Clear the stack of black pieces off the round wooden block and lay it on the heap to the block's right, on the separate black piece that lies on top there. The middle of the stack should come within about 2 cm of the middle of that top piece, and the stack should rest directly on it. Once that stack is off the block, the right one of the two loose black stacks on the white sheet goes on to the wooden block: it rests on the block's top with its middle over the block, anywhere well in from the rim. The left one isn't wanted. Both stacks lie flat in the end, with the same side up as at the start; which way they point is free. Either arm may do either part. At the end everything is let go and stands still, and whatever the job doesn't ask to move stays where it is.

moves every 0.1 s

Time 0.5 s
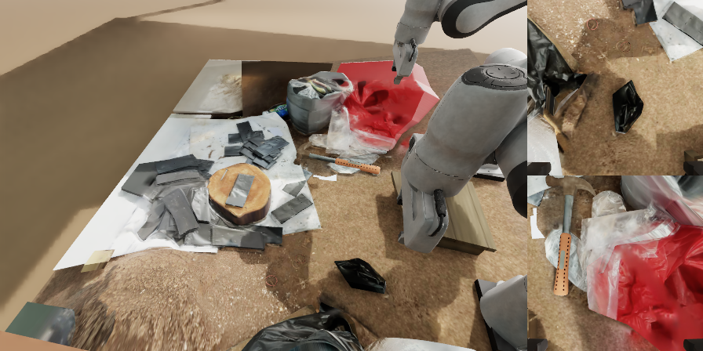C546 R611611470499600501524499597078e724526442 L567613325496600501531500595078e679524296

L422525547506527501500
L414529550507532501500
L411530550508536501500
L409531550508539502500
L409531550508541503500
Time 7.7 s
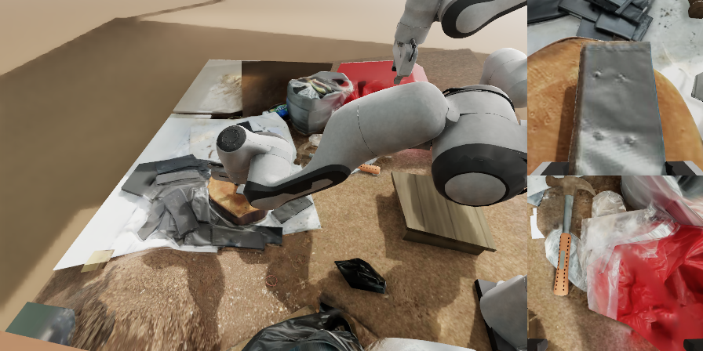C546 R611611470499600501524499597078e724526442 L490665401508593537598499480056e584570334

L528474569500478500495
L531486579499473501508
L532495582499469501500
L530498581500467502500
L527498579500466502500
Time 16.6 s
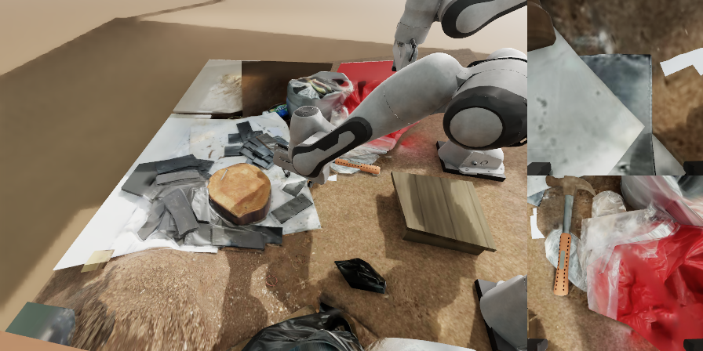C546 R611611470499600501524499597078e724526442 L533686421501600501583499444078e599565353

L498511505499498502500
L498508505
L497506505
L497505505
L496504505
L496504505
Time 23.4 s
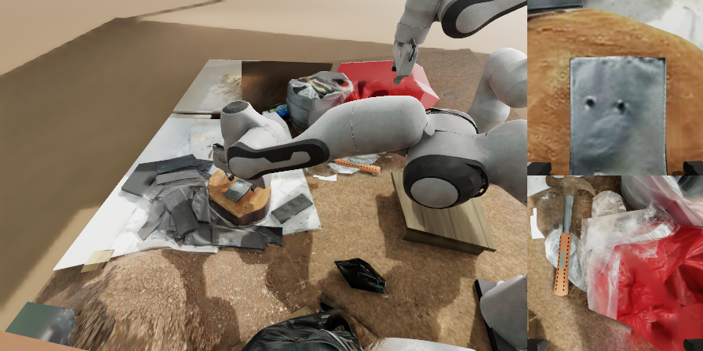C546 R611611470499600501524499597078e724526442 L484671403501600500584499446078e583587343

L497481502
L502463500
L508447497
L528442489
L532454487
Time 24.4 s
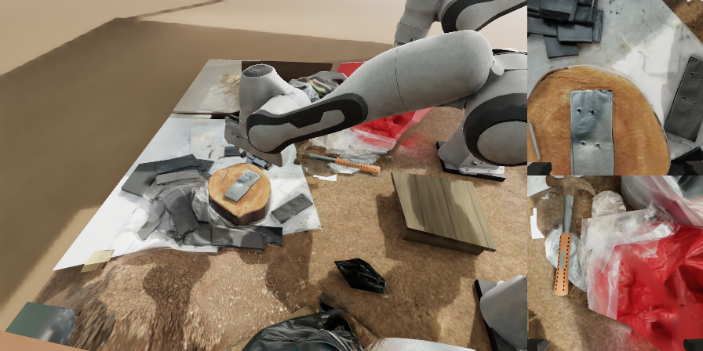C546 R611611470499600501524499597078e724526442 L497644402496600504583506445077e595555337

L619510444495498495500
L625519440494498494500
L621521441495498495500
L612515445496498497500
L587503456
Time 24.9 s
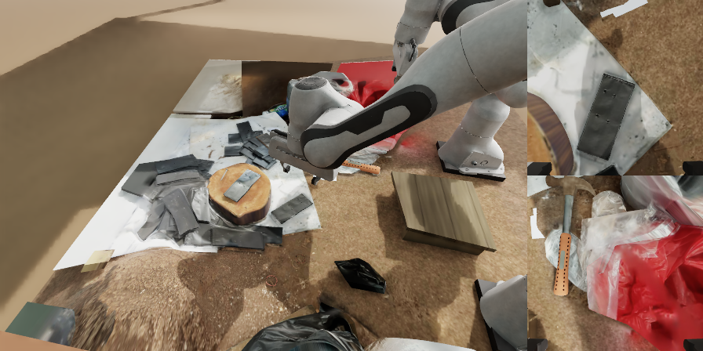C546 R611611470499600501524499597078e724526442 L531648388502600500583498444077e611535329

L566493466499498502500
L542490476500497503500
L526491483501497503500
L515495489501497503500
L510497492501498502500
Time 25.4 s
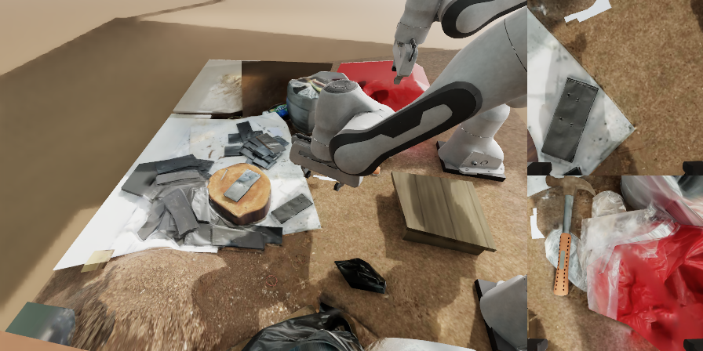C546 R611611470499600501524499597078e724526442 L542646382502600499583498444077e621529324

L508499493500498502500
L508499494500498502500
L507498495
L505497496
L503497497
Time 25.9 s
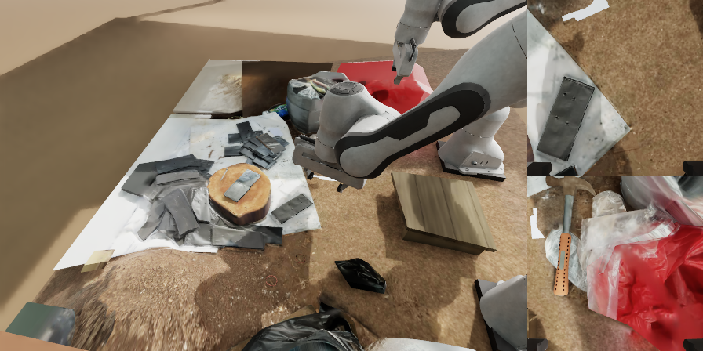C546 R611611470499600501524499597078e724526442 L544646380500600500584500446077e622528323

L501498499
hold
L498501501
L498502501
L498502501
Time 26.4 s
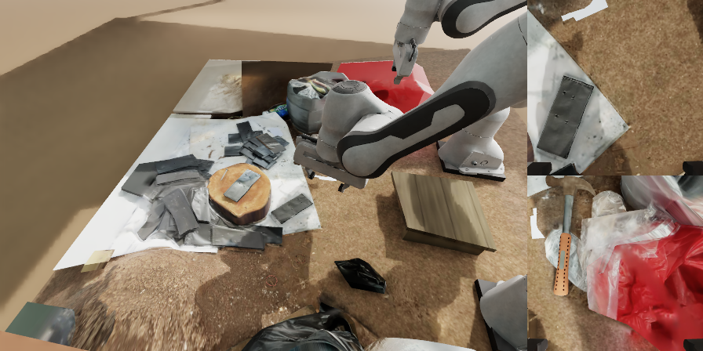C546 R611611470499600501524499597078e724526442 L545646380500600500584500446077e623527322

L498502501
L498502501
L498502501
L498502501
L498502501
L498502501
L498502501
L498501501
L498500502
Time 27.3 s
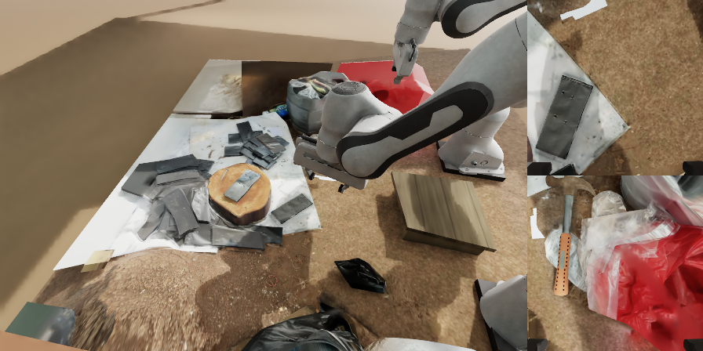C546 R611611470499600501524499597078e724526442 L545646380500600499584500446077e623527323

L498499502
L499499501
hold
hold
hold
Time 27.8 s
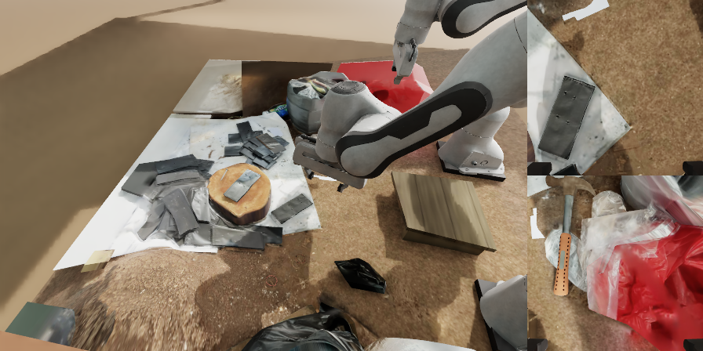C546 R611611470499600501524499597078e724526442 L544646380500600500584500446077e623528323

hold
hold
hold
hold
hold
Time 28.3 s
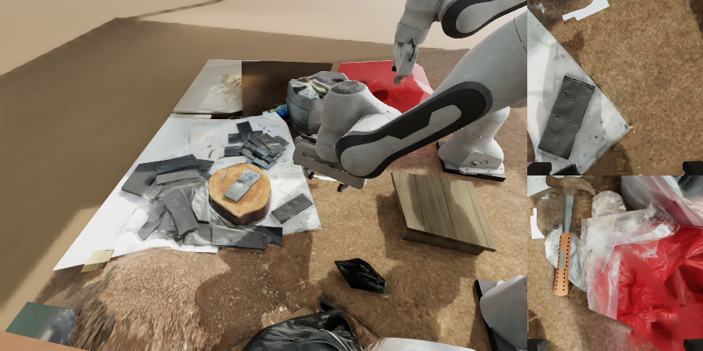C546 R611611470499600501524499597078e724526442 L544646380500600500584500446077e623528323

done
